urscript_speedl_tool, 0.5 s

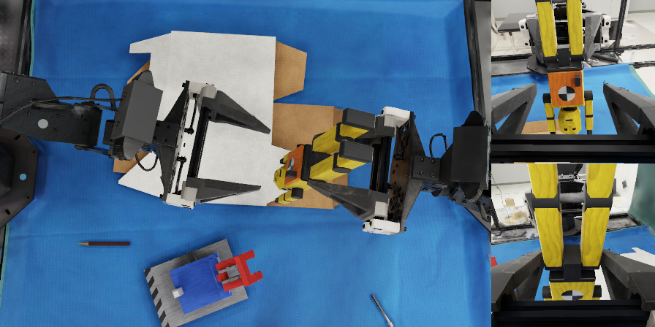R 108 520 111, -99 2 16, 16 3 99, 52. L 23 521 117, 98 5 -18, -18 1 -98, 68. Camera 789, 2 98 20, 100 -2 0

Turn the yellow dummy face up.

speedl(in_tool([0.031, 0.000, 0.000, -0.05, 0.17, -0.03]), a=5) # right
rq_move(214) # right
speedl(in_tool([-0.011, -0.002, 0.018, -0.03, 0.01, -0.02]), a=5) # left
rq_move(0) # left
